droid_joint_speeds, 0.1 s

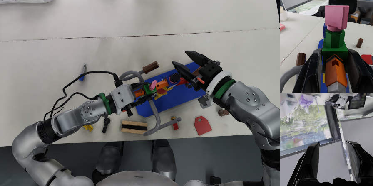R joints -137 -88 99 1 -56 -44 -13, 335 -96 336, 64 65 -41, -65 74 17, 35. L joints -59 65 -42 -32 -82 27 -2, 281 -19 219, 40 -88 -25, -91 -42 0, 26. Camera 176 -7 862, 15 2 -99, 3 -100 -1

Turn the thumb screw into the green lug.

[0.04, 0.14, 0.10, 0.22, -0.75, -0.09, -0.90, 0.56, 0.00, 0.00, 0.00, 0.00, 0.00, 0.00, 0.00, 1.00]
